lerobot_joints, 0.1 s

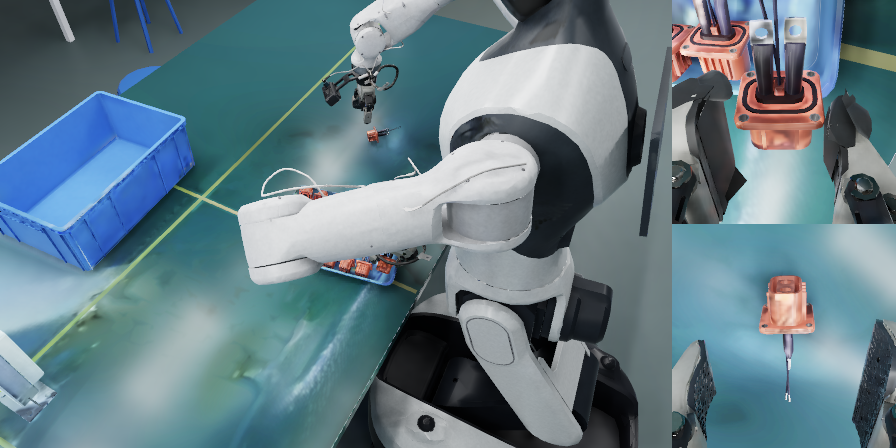R joints 27 -51 -58 -76 17 -15 51, 462 -347 100, 0 1 -100, 64 -77 0, 66. L joints 3 -55 39 -140 45 37 -62, 181 95 91, 25 -18 -95, -96 -18 -22, 38. Camera -48 752 980, 32 -58 -75, -88 -48 0
{"right_j1.pos": 26.5, "right_j2.pos": -50.9, "right_j3.pos": -57.6, "right_j4.pos": -76.0, "right_j5.pos": 16.6, "right_j6.pos": -14.5, "right_j7.pos": 51.0, "right_grip.pos": 55, "left_j1.pos": 3.2, "left_j2.pos": -54.6, "left_j3.pos": 38.8, "left_j4.pos": -139.9, "left_j5.pos": 45.3, "left_j6.pos": 37.3, "left_j7.pos": -61.7, "left_grip.pos": 32}

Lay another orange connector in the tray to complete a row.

{"right_j1.pos": 26.5, "right_j2.pos": -50.7, "right_j3.pos": -57.6, "right_j4.pos": -76.2, "right_j5.pos": 16.4, "right_j6.pos": -14.4, "right_j7.pos": 51.1, "right_grip.pos": 56, "left_j1.pos": 3.2, "left_j2.pos": -54.6, "left_j3.pos": 38.8, "left_j4.pos": -139.9, "left_j5.pos": 45.3, "left_j6.pos": 37.3, "left_j7.pos": -61.7, "left_grip.pos": 21}
